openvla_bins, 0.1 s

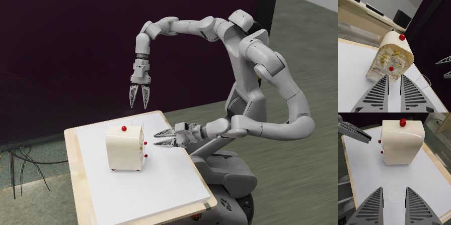R -159 -38 1689, -8 99 12, -100 -9 3, 60. L -58 131 1522, -87 19 46, 4 -90 44, 32. Camera 1123, 0 -83 -56

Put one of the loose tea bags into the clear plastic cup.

128 128 126 128 127 128 126 127 129 126 128 128 128 69
